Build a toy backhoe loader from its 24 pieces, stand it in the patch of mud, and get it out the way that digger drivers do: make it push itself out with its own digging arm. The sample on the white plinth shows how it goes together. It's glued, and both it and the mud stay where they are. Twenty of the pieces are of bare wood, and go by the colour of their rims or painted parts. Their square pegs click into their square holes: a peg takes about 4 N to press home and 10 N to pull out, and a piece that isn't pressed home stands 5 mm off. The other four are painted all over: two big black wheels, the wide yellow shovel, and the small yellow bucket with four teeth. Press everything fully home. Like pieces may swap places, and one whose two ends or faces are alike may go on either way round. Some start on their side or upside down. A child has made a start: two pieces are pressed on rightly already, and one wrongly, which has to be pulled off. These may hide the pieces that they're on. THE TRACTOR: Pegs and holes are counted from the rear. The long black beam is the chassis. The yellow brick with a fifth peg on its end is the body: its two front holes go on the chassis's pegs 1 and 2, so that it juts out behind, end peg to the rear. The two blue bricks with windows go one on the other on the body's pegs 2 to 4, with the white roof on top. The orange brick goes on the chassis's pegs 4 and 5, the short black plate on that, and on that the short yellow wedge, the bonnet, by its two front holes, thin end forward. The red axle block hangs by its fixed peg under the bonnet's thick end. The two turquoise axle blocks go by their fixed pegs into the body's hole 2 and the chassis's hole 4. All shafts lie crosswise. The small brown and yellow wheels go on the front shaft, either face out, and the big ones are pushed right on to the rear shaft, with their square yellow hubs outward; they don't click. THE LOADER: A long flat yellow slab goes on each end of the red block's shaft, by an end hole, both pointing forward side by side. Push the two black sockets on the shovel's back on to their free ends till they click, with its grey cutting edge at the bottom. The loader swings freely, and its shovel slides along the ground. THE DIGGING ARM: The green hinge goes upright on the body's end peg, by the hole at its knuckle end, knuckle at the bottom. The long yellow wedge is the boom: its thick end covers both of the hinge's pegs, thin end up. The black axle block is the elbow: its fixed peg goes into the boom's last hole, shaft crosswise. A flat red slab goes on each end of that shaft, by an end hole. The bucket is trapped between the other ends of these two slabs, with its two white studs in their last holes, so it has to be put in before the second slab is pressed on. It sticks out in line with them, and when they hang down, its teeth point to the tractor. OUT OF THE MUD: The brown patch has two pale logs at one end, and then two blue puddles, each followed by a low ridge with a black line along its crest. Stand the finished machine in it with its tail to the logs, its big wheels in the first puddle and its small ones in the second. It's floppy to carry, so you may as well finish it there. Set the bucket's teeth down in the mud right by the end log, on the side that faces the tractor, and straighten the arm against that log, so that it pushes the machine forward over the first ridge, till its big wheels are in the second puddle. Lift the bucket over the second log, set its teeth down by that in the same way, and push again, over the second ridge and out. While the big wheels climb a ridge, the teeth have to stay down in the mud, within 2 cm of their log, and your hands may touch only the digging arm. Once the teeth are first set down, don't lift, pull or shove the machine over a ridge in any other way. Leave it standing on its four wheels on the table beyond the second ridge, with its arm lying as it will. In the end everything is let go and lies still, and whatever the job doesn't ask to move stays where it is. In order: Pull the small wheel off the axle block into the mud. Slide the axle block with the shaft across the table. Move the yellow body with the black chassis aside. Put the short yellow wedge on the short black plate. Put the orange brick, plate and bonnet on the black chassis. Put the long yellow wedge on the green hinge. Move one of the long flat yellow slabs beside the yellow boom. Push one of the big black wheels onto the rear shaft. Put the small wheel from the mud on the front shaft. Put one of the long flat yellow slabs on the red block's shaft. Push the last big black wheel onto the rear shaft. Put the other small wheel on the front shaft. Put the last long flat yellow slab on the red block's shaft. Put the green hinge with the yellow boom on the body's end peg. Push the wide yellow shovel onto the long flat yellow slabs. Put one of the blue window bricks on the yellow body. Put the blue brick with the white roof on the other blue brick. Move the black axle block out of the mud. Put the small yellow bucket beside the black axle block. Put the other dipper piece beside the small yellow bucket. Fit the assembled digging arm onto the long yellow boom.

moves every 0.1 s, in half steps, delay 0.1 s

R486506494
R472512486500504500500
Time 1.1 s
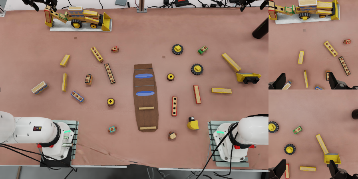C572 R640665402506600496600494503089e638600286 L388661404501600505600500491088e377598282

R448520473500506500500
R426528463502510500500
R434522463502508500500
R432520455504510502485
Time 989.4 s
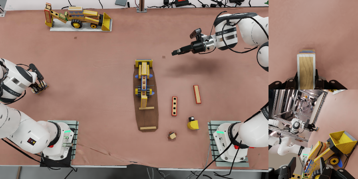C572 R554721378403512478504594535053e630620317 L331761336499600500566500425032e374600290

L506498500500500500468
L506498500500498498468
L506500498
L506500498
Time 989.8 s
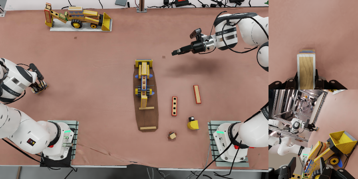C572 R554721378403512478504594535053e630620317 L331761336499600499565500424032e375600290

L506500498
L506498498
L506498500
L504498502
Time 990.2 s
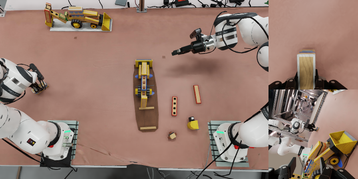C572 R554721378403512478504594535053e630620317 L331761336499600499566500425032e374600289

hold
hold
hold
hold
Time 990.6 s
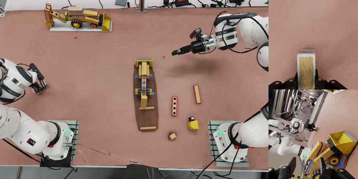C572 R554721378403512478504594535053e630620317 L332760336500600499566500425032e374600289

hold
hold
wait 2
L502484502
L502468502
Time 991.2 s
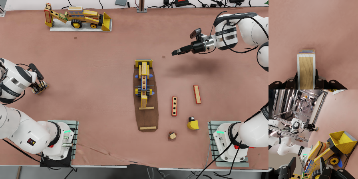C572 R554721378403512478504594535053e630620317 L331760336500600499566500425032e373600288

L524450520500496500490
L556440539504490496490e383484363
L581446557506486492490e405490389
L589448573508482494490e437496423
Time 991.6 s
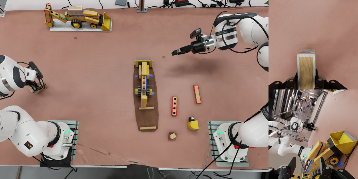C572 R554721378403512478504594535053e630620317 L333756337497600496565499424032e366598279

L581452581506482496490
L551466561502486500490
L543476556498488504490
L547482558496486506490
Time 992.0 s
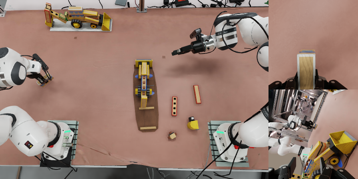C572 R554721378403512478504594535053e630620317 L345749347502600501571499429032e359597270

L559480567496484504490
L547486554496488506490
L545488554494488508490
L547488556494486508490
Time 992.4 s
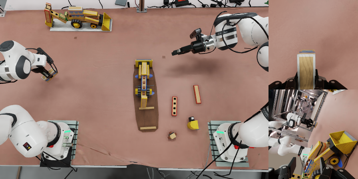C572 R554721378403512478504594535053e630620317 L354746354504600502574499433032e361597271

L553488563494484510490
L539494552494486512490
L546498548494486514490
L554498545492486514490
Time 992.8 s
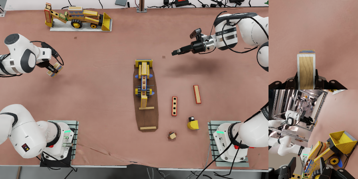C572 R554721378403512478504594535053e630620317 L363742361505600502578497437032e363597273

L566496547494484512490
L552500541494488512490
L556500539494488512490
L562500537494486512490
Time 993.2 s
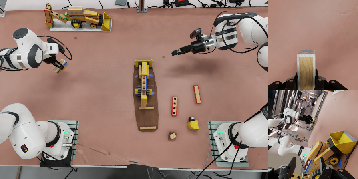C572 R554721378403512478504594535053e630620317 L373740366505600501581497441032e368597276

L576498537494484510490
L562500533496488510490
L566502533496488512490
L568502535496486512490
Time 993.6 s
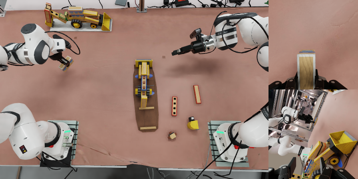C572 R554721378403512478504594535053e630620317 L383737369505600501584497445032e371597278

L580500537496486510490
L566504533496488510490
L570506533496488512490
L574506533496486512490
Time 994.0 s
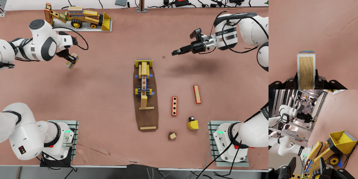C572 R554721378403512478504594535053e630620317 L394734372505600501586496449032e376597279

L586504535496486510490
L570506531496488510490
L576508525496488510490
L580508517496488510490
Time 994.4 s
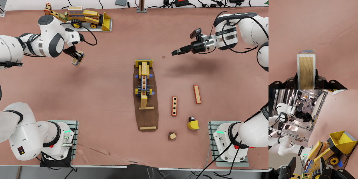C572 R554721378403512478504594535053e630620317 L405732375505600501589496454032e380597280

L594506513496486510490
L578510511496488510490
L582510507498488510490
L586510503498488510490
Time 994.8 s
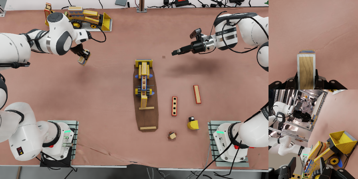C572 R554721378403512478504594535053e630620317 L416729376504600500591497458032e384598281

L596508497498486508490
L580512499496490508490
L584512497496490508490
L588512497498488508490
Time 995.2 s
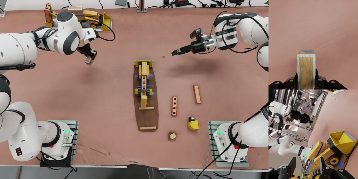C572 R554721378403512478504594535053e630620317 L426727375504600500592497462032e387598281

L598510495498486508490
L584514497498490508490
L588514495498490508490
L590516495498488508490
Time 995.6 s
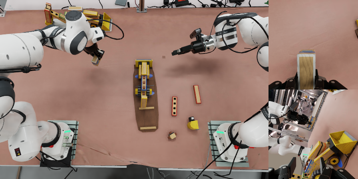C572 R554721378403512478504594535053e630620317 L438725373504600500594496466032e390599280

L602514493496486508490
L586518495496490508490
L590518493498490510490
L594518491498488510490
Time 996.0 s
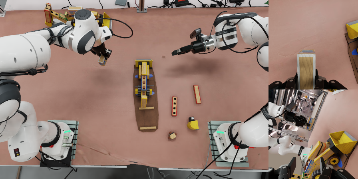C572 R554721378403512478504594535053e630620317 L449723372504600500595496470032e395600280

L604516485498486508490e572526513
L588518487498490508490e564524513
L588520479498490508490
L584522473498490508490
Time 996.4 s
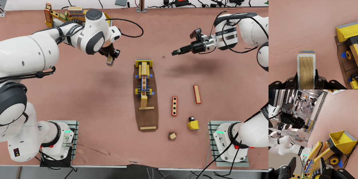C572 R554721378403512478504594535053e630620317 L461720369504600500597496474032e399601280

L590520465498488508490
L576524471498490508490
L580524463498490508490
L584524457498490508490
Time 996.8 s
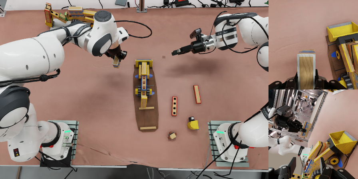C572 R554721378403512478504594535053e630620317 L471718365504600500598496478032e401601279

L593522449496488508490
L578524457496492508490
L582524457498492508490
L586526455498490508490
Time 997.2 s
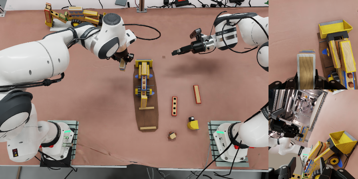C572 R554721378403512478504594535053e630620317 L479716359504600500598496482032e403602278

L595524447498488508490
L580528455498490508490
L584528451498490508490
L589528449498490508490
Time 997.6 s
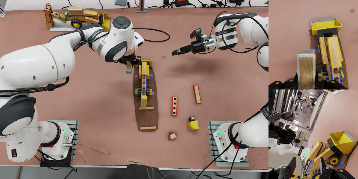C572 R554721378403512478504594535053e630620317 L490714353504600500599496486032e406603277

L597526443496490508490
L582530451496492508490
L586530451498490508490
L584532451498490506490
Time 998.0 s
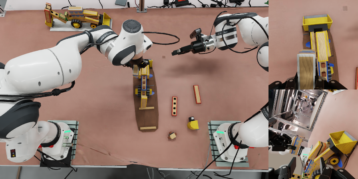C572 R554721378403512478504594535053e630620317 L499712347503600500599497489032e410604275

L585532449498490506490
L572534455496492506490
L564538459496494508490
L558540463496494508490
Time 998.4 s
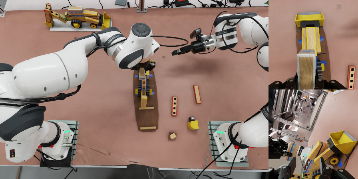C572 R554721378403512478504594535053e630620317 L507711342504600500600496493032e413605274

L556542465498494508490
L554542465498494506490
L546544468498494506490e546528502
L540548470496496506490
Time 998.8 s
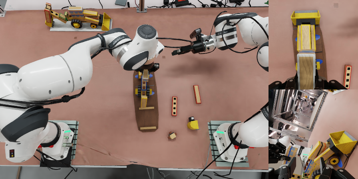C572 R554721378403512478504594535053e630620317 L512710340503600500600497495032e415607274

L536550472496496506490
L534554478498496508490
L530552480498496508490
L528556482498496508490
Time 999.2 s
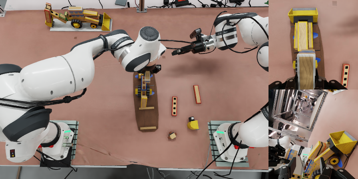C572 R554721378403512478504594535053e630620317 L514711338504600500600496495032e416607274

L526558482498498506490
L524554484498498506490
L526550484498498506490
L526548484
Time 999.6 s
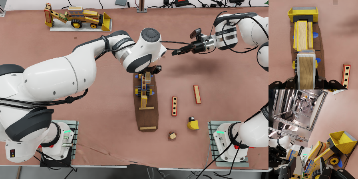C572 R554721378403512478504594535053e630620317 L514712337503600500600497496032e417608274

L526546484
L526546484
L526546484
L524544486
L516540490
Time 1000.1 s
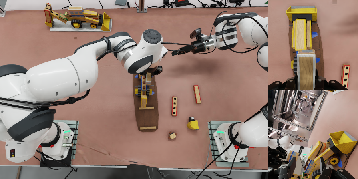C572 R554721378403512478504594535053e630620317 L516714336502600499600498496032e419609274

L508528496
L500514500
hold
L494492500
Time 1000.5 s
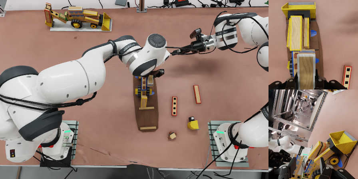C572 R554721378403512478504594535053e630620317 L518719336500600499600500497032e423612275

L492490498
L492492498
L492494496
L492494494
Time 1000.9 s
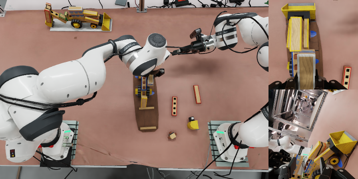C572 R554721378403512478504594535053e630620317 L518719336500600499600500497032e423612275

L492494492
L492494492
L492498492
L492500494
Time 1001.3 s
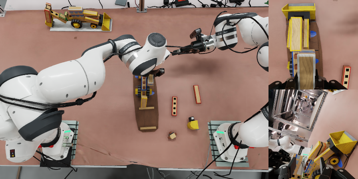C572 R554721378403512478504594535053e630620317 L518718336501600499600499497032e423611275

L494502496
L496502498
hold
hold
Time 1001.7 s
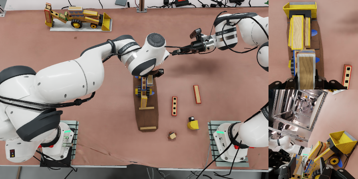C572 R554721378403512478504594535053e630620317 L517718335500600499600500497032e422611274

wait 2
L496504500
L490508496
L476514490
L468518488
L466518488
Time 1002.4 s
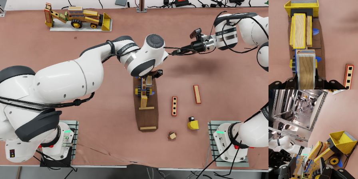C572 R554721378403512478504594535053e630620317 L515720334500600498600500497032e421610274

L468518488
L474514492502500500490
L482510496
L488510500
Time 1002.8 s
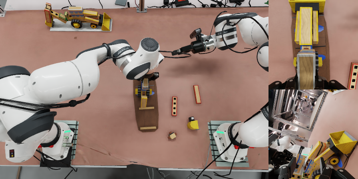C572 R554721378403512478504594535053e630620317 L511722332500600497600500498032e419608273

L494510504
L498510506
L500508506
L502504508
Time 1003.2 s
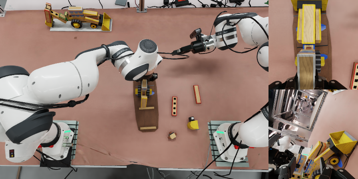C572 R554721378403512478504594535053e630620317 L509724331499600497600501498032e418608273

L504502512
L504502514
L504502514
L504504516
L506504516
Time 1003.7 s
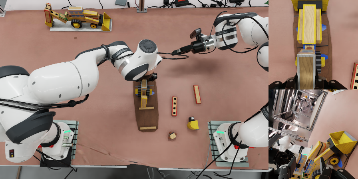C572 R554721378403512478504594535053e630620317 L509724331499600497600501498032e418608273

L506504518
L506504518
L506506518
L506506516
L508506514
L508506514
L508506514
